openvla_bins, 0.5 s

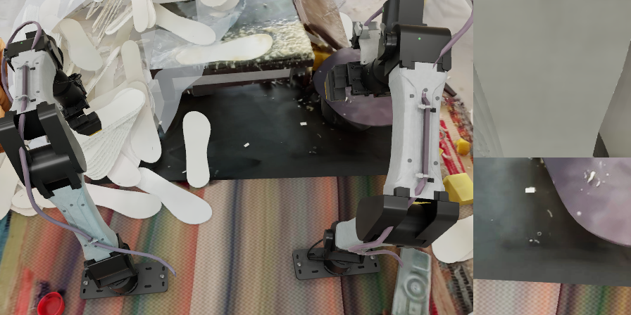R 253 -143 748, -3 5 100, 100 -9 3, 94. L -383 -113 929, 10 36 93, -51 -79 36, 93. Camera 893, -1 -51 -86

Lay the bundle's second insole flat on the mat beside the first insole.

128 128 128 128 128 128 255 128 129 130 128 128 127 254
